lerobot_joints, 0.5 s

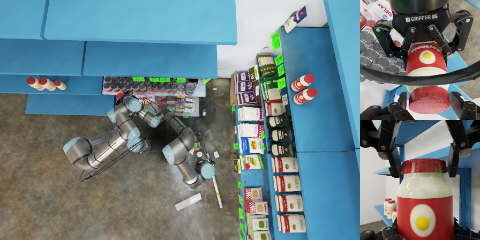R joints 145 -51 93 -222 -70 -180, 279 488 255, 26 96 -1, 96 -26 0, 70. L joints 56 -133 110 -56 -51 -106, 276 481 334, 24 60 -76, -93 36 0, 69. Camera -18 -3 1656, 21 2 -98, 33 -94 5
{"right_j1.pos": 145.2, "right_j2.pos": -51.3, "right_j3.pos": 93.3, "right_j4.pos": -221.7, "right_j5.pos": -70.2, "right_j6.pos": -179.9, "right_grip.pos": 80, "left_j1.pos": 56.2, "left_j2.pos": -133.2, "left_j3.pos": 109.7, "left_j4.pos": -56.3, "left_j5.pos": -50.9, "left_j6.pos": -106.3, "left_grip.pos": 79}

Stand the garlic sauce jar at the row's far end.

{"right_j1.pos": 145.3, "right_j2.pos": -51.3, "right_j3.pos": 93.2, "right_j4.pos": -221.6, "right_j5.pos": -70.3, "right_j6.pos": -179.9, "right_grip.pos": 100, "left_j1.pos": 56.2, "left_j2.pos": -133.2, "left_j3.pos": 109.7, "left_j4.pos": -56.2, "left_j5.pos": -51.1, "left_j6.pos": -106.3, "left_grip.pos": 34}
